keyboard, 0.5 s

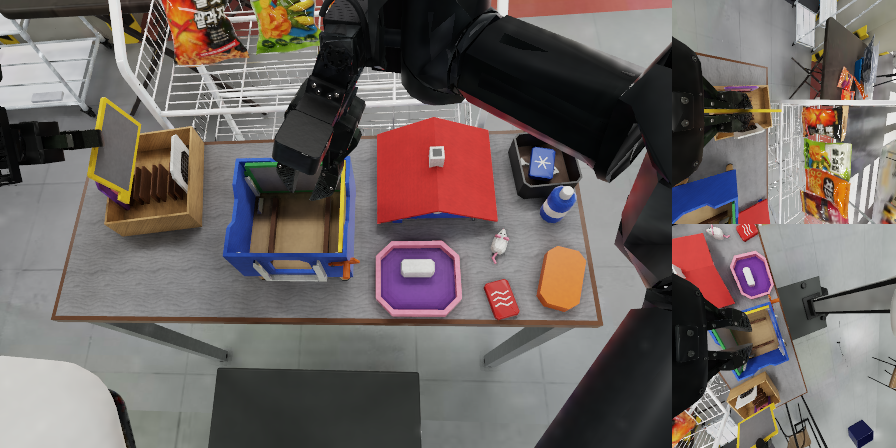R -117 597 295, -35 91 -23, -90 -26 35, 26. L -468 623 422, 11 82 57, 99 -9 -6, 6. Camera 839, -11 92 37, 99 12 0

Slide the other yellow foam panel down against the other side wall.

R> a39 r21 w2 k24 e13 j18 L> d53 r50 s59 i18 e24 l12 x6
